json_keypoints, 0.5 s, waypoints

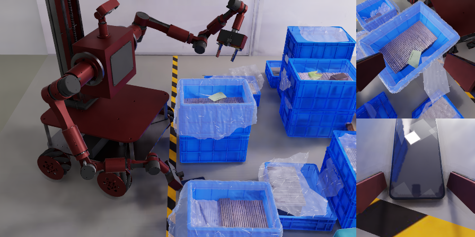R 483 -154 18, 46 34 -82, 59 -81 0, 92. L 551 372 570, -17 -54 -83, -95 32 -1, 92. Camera 959 -1534 1463, -28 78 -56, 94 34 0
{"right": {"points": [427.5, -194.0, 117.1, 449.6, -108.4, 18.5, 515.8, -198.8, 18.4]}, "left": {"points": [571.1, 436.4, 669.2, 497.6, 389.5, 569.5, 603.8, 354.2, 570.6]}}

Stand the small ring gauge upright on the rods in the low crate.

{"right": {"points": [466.0, -180.4, 157.5, 489.9, -98.2, 58.9, 550.6, -181.6, 58.1]}, "left": {"points": [570.6, 434.0, 668.3, 496.9, 387.5, 568.6, 603.0, 351.9, 569.7]}}
